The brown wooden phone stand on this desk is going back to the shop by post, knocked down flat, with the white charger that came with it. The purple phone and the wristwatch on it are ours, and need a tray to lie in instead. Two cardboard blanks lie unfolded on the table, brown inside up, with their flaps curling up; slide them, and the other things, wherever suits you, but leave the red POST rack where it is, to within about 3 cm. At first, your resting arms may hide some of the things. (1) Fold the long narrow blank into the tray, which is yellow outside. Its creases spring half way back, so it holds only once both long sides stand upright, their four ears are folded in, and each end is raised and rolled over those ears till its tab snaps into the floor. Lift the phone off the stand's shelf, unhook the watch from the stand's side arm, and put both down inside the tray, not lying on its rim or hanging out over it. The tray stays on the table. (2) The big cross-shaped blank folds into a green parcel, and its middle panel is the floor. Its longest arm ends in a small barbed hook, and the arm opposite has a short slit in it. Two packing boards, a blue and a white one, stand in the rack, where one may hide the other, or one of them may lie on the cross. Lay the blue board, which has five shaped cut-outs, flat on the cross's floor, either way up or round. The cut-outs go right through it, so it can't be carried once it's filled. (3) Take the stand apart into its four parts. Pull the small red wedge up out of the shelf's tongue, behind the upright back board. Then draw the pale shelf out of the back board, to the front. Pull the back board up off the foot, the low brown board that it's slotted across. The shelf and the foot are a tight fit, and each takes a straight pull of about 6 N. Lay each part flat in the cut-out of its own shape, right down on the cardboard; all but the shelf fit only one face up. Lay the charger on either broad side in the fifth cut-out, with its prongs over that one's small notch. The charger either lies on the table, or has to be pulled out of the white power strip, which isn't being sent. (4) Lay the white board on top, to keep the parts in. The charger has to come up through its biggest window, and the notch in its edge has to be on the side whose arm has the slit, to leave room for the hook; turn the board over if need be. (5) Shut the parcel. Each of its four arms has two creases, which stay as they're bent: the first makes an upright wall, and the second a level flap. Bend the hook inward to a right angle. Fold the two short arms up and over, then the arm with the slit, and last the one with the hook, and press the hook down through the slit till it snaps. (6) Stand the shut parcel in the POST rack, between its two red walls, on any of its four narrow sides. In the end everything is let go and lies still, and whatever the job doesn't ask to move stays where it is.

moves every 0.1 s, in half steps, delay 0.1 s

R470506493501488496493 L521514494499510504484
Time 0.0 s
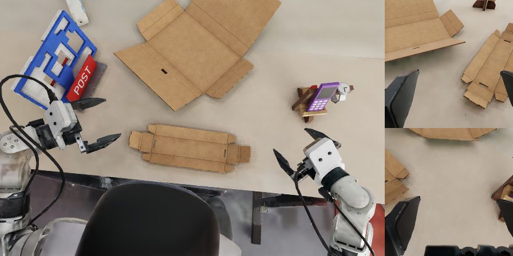C573 R552650289458552575580482557080e558634210 L455640299583534544545506411081e415635235

R441512487503478491493 L545530489495522507484
R433512485502474489500 L549534488497524509491
R429512485502472488492 L553538487496526513482
R424514484502470488492 L555542487496528513483
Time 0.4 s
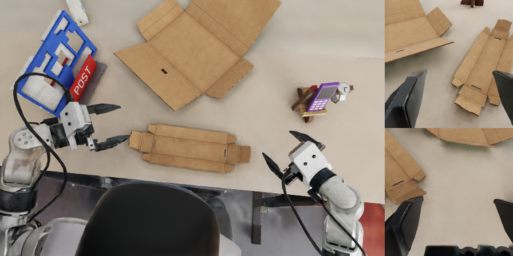C573 R543652288452552570572478566073e557635209 L462644297587536534535504406062e416636238

R430514483502474488500 L549538488496526513490
R428516481502472488493 L548540486496526513482
R424518480502470488493 L552542485496528513484
R430516483500472488500 L548538486496526511491
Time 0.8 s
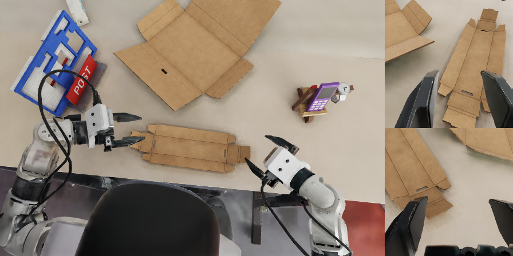C573 R531654285445555563559473576063e557635210 L471650295589542519519504402038e417636243

R426514482502472488492 L548542486496526511482
R422516480502470488492 L554544483496528513483
R430516481500474490500 L548538486496526511491
R430516481500472488492 L550540484496526511483
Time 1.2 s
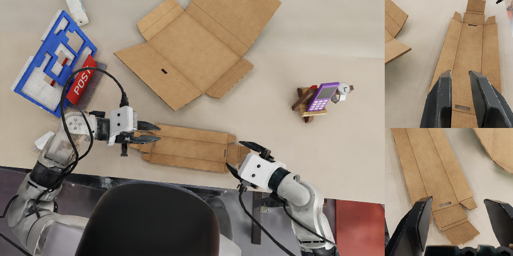C573 R519656282439558554544468584054e558636212 L480656293588547504504502400017e420638250

R430518479500474488493 L548540484496526511483
R432518479500474488500 L548536486496526511494
R455514483499484494500 L529526489497516509500
R463510486499486496492 L511514494499508506500
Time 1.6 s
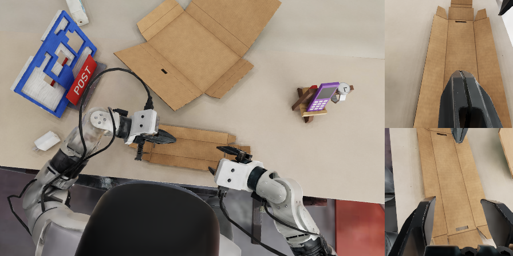C573 R508658280436562545528464589047e558637218 L489662291585551490489498401000e425639257

R466508487499486496492 L502504500
R464506490499486494500
R468508489499488496500 L503498504
R472508488499490496500 L503498504
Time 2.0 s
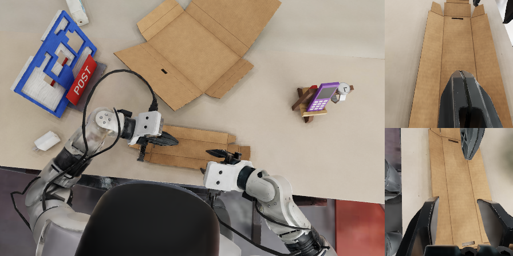C573 R503659279435564541521463591040e558638221 L489664290584552488488497401000e426640258

R476506490500492498500
R478504491500492498500
R478504491500492498500
R478504491500492498500
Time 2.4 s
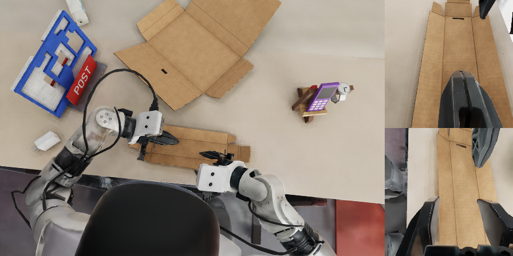C573 R500660278434565538516463592040e557639224 L489663290584553488487498401000e426640258

R483502493500494498500
R489500494
R493500495
R495500495
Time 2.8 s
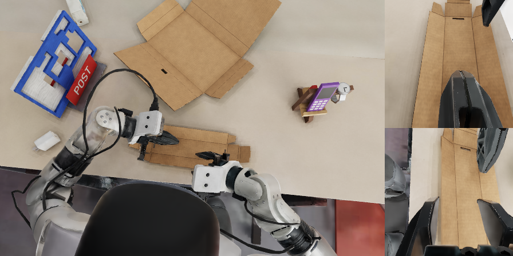C573 R498661278434566536514463592040e557639225 L489663290584553488487498401000e426640258

R495498495
R495498495
R495500497
hold
hold
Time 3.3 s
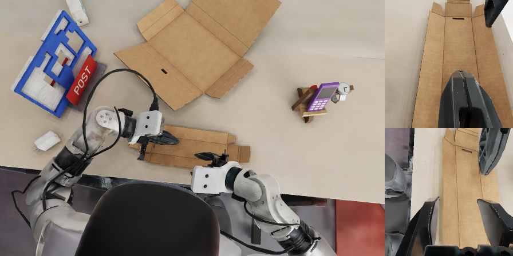C573 R497661277434566536513463592040e557639225 L489663290584553488487498401000e426640258

hold
hold
R500510500 L516524497
R500520502 L534548496
R500518502 L528544497
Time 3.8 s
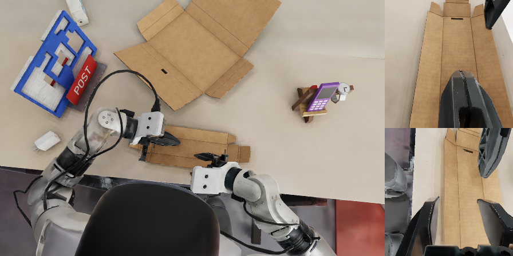C573 R497662277434566535513463592040e557639225 L491665290584553487486498401000e427640258

R500520502 L510544500
R498524502 L500544502
R498530502 L500534500
R498532502 L495528497
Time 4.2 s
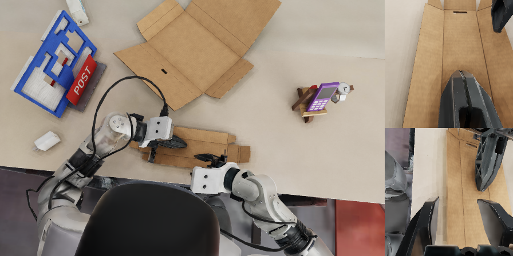C573 R497665277434566536513463592040e556640224 L495671290585551487485500401000e430643258

R502522514 L489526496495498507500
R505510528 L489526498495496507500
R505498528496500501500 L489524496495496507500
R503494518492500501500 L489524496495496509500
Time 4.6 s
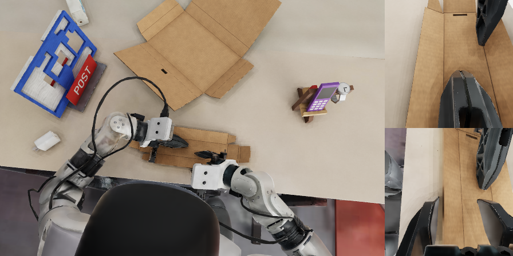C573 R497669280434566536512463592040e555641226 L495671290586550487484503401000e430643258

R502494512481500505492 L489524496493496509500
R504492513475502506492 L489524496493494509500
R505494517465504508487 L489524496493494509500
R505496519461504506490 L489524494493496507500
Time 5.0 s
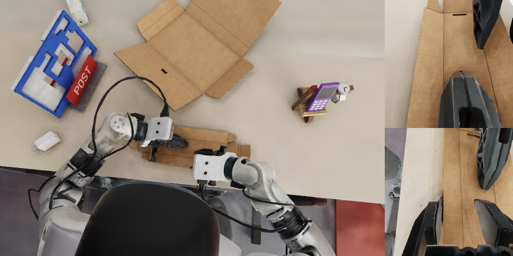C573 R497669281432569525511476596032e555641231 L495671291586550488485503401000e430643258

R505504515461504506484 L489526492491498508500
R506510511464506506488 L489526492491498508500
R507510507478506504486 L482500491491498508500
R507506507492508499491 L476474492491496508500
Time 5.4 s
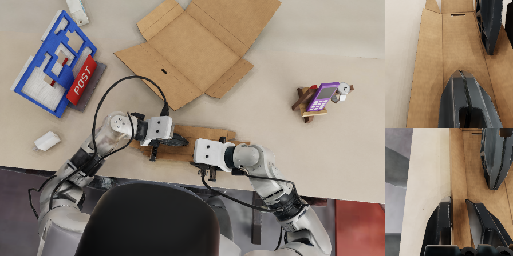C573 R497669281429570508510499599015e553641237 L495671291586550489485504401000e430643258

R509504507500508498486 L470452493491498508500
R507506503497506496489 L480436499
R508510497495502497493 L488450500
R507510493493498497500 L487472506487498504520
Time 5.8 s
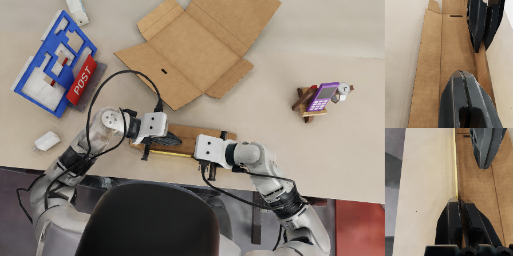C573 R497668283429569512513497599002e553641238 L491664291583554488486499401000e427640259

R507510495493494497500 L482486513476500514520
R507510495493496497500 L477492518467498520535
R507510495493498497498 L474500512461498523523
R507510495 L481504505470498515512
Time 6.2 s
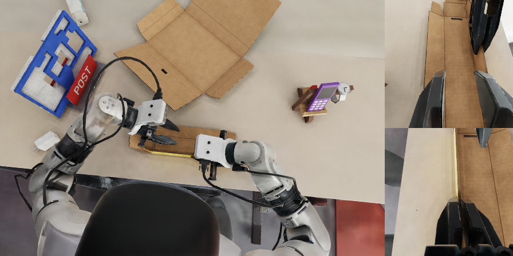C573 R497668283428569509510497599002e553640239 L489660293579558481486487402034e428636265

R507510495493502497498 L481504507474498514522
R508508497 L483502507476500514520
R508508497 L484498511476498516511e503462532
R508510497 L481500509476498516522e501460530
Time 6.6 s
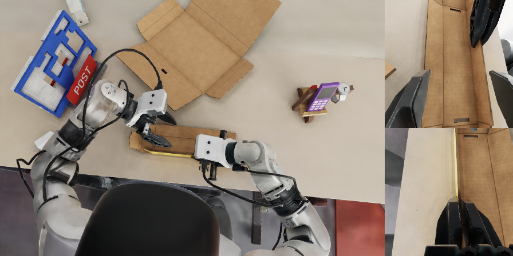C573 R497668283428569509510497599002e553640239 L486660295573562472487472405059e430632271

R507510495 L481500507474498514521
R508510497 L485502507474498512512
R507510495 L487500508479498509500
R507510495 L493500505489498506500
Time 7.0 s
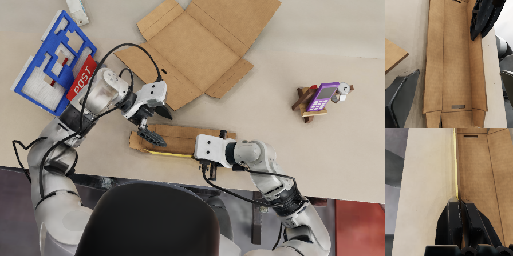C573 R497668283428569509510497599002e553640239 L484660296568564463490459410080e431627275

R508510497 L494500503e497486505
R508510497 L496498503e492488501
R508510497 L499496504
R508510497 L501496504
